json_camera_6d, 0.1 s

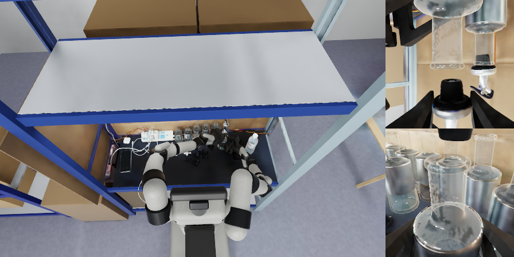R 212 81 1421, -78 -46 42, 62 -67 42, 56. L 205 27 1345, 66 -29 69, -69 -60 41, 33. Camera 1332, -3 -55 -84
{"right": {"position": [0.212, 0.081, 1.421], "rotation": [-0.084, -0.585, -0.806, 0.616, -0.667, 0.420], "gripper": 0.056}, "left": {"position": [0.205, 0.027, 1.345], "rotation": [-0.289, 0.749, 0.597, -0.689, -0.596, 0.413], "gripper": 0.033}}

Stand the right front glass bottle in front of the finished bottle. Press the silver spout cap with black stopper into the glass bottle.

{"right": {"position": [0.212, 0.081, 1.421], "rotation": [-0.084, -0.586, -0.806, 0.616, -0.666, 0.420], "gripper": 0.015}, "left": {"position": [0.205, 0.032, 1.344], "rotation": [-0.281, 0.752, 0.596, -0.692, -0.589, 0.417], "gripper": 0.000}}
